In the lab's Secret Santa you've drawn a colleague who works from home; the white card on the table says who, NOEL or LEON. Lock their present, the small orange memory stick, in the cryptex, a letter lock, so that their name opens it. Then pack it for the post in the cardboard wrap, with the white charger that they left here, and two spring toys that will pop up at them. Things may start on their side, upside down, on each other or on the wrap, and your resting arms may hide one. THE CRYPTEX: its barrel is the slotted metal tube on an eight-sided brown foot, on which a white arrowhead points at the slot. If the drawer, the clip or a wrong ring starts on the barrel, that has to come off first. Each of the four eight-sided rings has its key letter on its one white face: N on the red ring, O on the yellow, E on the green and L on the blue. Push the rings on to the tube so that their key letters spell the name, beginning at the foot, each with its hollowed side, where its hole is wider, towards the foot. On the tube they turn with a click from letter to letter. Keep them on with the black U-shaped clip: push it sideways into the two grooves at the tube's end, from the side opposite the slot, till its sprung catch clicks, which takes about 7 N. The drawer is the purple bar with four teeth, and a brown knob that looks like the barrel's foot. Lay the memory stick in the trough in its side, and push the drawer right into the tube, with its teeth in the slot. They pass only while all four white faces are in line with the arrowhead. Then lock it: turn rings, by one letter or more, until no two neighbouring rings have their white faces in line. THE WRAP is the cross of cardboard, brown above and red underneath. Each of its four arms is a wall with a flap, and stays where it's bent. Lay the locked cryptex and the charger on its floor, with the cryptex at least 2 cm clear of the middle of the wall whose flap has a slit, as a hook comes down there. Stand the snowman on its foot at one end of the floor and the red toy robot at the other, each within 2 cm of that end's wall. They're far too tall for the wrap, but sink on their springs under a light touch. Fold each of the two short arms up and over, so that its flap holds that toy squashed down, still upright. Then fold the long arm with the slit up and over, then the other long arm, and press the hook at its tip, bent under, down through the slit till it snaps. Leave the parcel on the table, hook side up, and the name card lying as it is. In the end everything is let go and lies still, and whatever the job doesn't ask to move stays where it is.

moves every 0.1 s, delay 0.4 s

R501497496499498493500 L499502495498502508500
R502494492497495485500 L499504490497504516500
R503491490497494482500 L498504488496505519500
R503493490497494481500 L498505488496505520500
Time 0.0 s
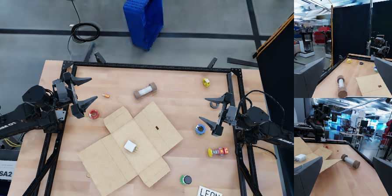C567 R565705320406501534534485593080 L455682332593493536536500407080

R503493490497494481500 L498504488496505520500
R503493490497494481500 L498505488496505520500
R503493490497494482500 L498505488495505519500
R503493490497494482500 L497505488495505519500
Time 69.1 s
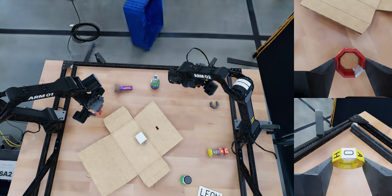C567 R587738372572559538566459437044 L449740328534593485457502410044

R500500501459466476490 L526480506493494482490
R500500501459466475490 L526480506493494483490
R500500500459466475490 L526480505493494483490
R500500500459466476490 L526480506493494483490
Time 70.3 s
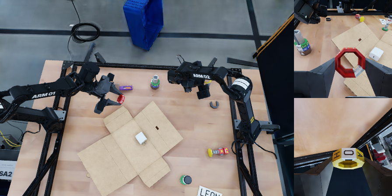C567 R587738371573558535468484593044 L481717334589541481483492402043

R500514491490512511490 L525480507493494483490
R500512493492511510490 L523481506493494484490
R499510495493509508490 L519483505494495486490
R499508497495507507490 L515487504496496489490
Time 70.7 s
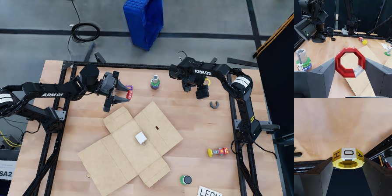C567 R587743368567573514490490599044 L491709336598517486488486402043

R499505498497504504490 L509493503498497494490
R500504500 L507494502498498495490
R500504500 L508494502498498495490
R500505500 L508493503498498495490
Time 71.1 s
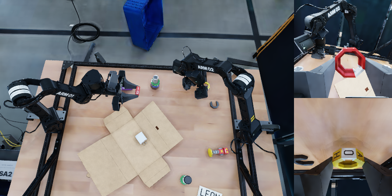C567 R586748365559581498504499600044 L499702338600498493492479402043

R500505500 L506494502498499495490
R500504500 L505496501498499496490
R500503500 L504496501499499497490
R500502500 L504496501499499497490
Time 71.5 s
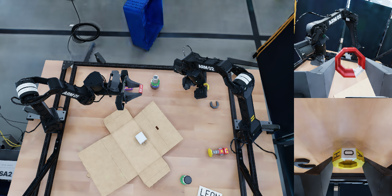C567 R586749365558582497505500600044 L503700339600491496494477403043

R500503500 L504496501499499497490
R500503500 L504495501499499497490
R500502500 L503498501
L502499501
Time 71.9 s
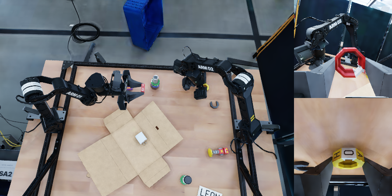C567 R586750365558582497505500600044 L504699339599487498495476403043

hold
hold
hold
R500501500500500500515
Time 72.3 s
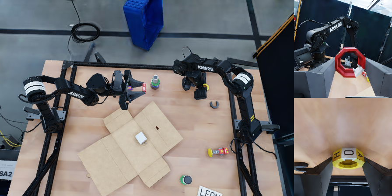C567 R586751365558582497505500600044 L506698339599485499495475403043

R500501500500500500515
R500501500500500500514
hold
hold
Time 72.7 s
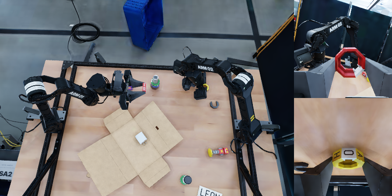C567 R586751365558582497505500600044 L506698339599485498495475403043

hold
hold
R499500500500500507500
R499500500500500515500
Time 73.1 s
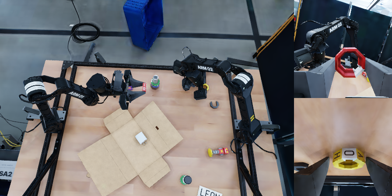C567 R586751365558581497505500600058 L506698340599484499495475403043

R499499500500500519500
R498499500501499519500
R497499500501499518500
R498499501501499518500
R498500500500500519500
R499500501500500519500
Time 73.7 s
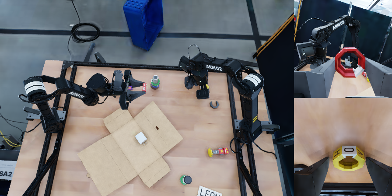C567 R586751365538592497506501600058 L506698340599485499495475403043

R498499501500499519500
R498499501501499519500
R498499501501499518500
R499499501501500518500
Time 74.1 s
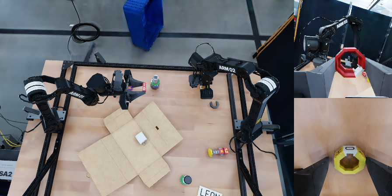C567 R585751365513599498506501600058 L506698340599484499495475403043

R499500500500499518500
R499500500500499519500
R499500500500499519500
R499500500500500518500
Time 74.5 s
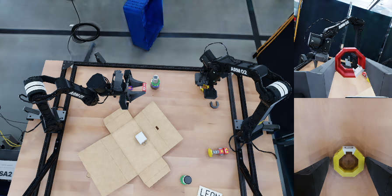C567 R585751365487599500505501600058 L506698340599484499495475403043

R499500500500500511500
R500500500500500503500
hold
hold
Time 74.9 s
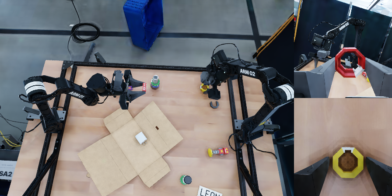C567 R584751365461592501505501600058 L506698340599484499495475403043

hold
hold
R500500499500500500460
R500500499500500500460
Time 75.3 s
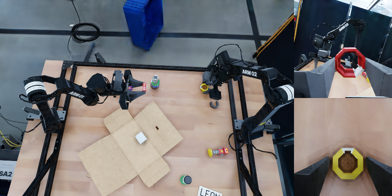C567 R584751365459591501505501600058 L506698340599484499495475403043

R500500500500500500460
R500500500500500500460
R500500500500500500460
R500500500500500500460
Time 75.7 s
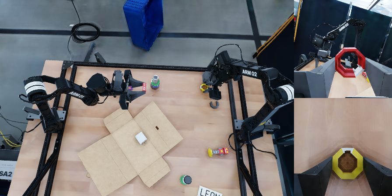C567 R584751365459591501505501600044 L506698340599484499495475403043

R500476500501501502490
R500452499502502504490
R498440500503503506490
R497442499502503506490
R483455500503502506490
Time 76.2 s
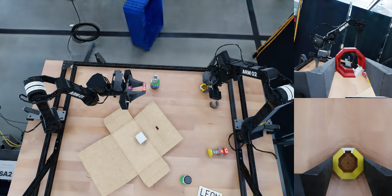C567 R584749366458591502505500600044 L506698340599484499495475403043

R470468500503502505490
R462484499502502504490
R462493500502502504490
R462498500502502504490
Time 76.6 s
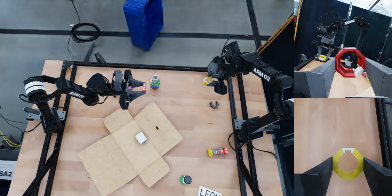C567 R582727365452588506509498600044 L506698340599484499495475403043

R475498501501501503490
R475498501501501502490
R469498500501501503490
R461497500502501504490
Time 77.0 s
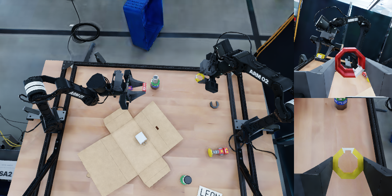C567 R567724366448585510512495599044 L506698340599484499495475403043

R474498500501501503490
R474498500501501502490
R469498501501502503490
R461497500502502504490
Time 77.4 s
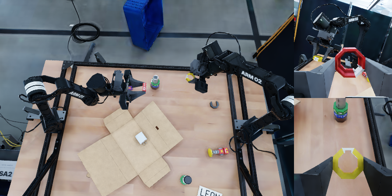C567 R555724366446583512514494599044 L506698340599484499495475403043

R474498500501501503490
R474498500501501502490
R468497501502501503490
R463496499502501504490
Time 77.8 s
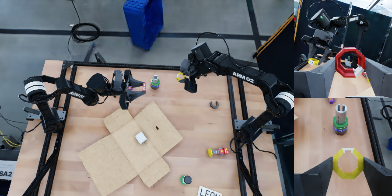C567 R544724367444581515516493598044 L506698340599484499495475403043

R474497500501501503490
R479498500
R480498500501501502490
R481498500
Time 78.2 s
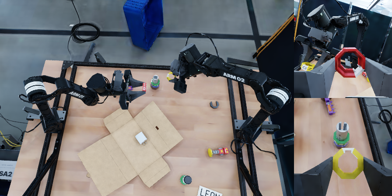C567 R532724367442579518518491598044 L506698340599484499495475403043

R485498500
R487498500501500501490
R489498499
R492499500
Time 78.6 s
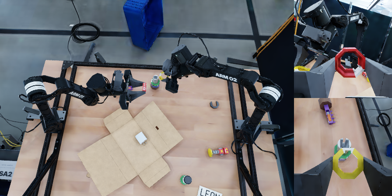C567 R524724367441578520520491598044 L506698340599484499495475403043

R493498500500500502490
R494499500
R494499500
R494498499
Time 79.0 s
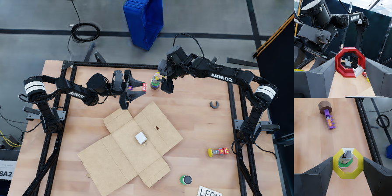C567 R520724368440578520520490597044 L506698340599484499495475403043

R494498499
R496498500
R498499501
R499498500
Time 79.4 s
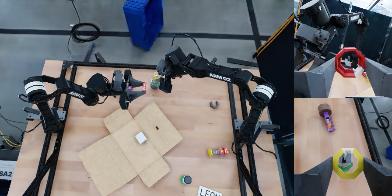C567 R518724368440577521520490597044 L506698340599484499495475403043

hold
hold
hold
R499503501501500502490
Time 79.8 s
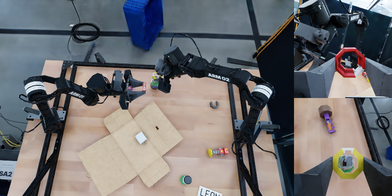C567 R517724368440577520520490597044 L506698340599484499495475403043

R498509501501500503490
R499513501
R499512501
R497510501
R496507502
R497504501496500493490
R499503500492500486490
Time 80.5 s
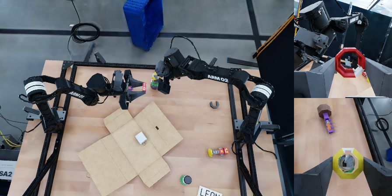C567 R517728368438575521521489597044 L506698340599484499495475403043

R501503499490500483490
R502504499489500483490
R500507500493500490490
R500510500498499496490
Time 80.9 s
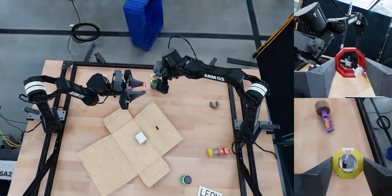C567 R516730369445582517520494598044 L506698340599484499495475403043

R500512500
R500509500
R499507500
R499506500
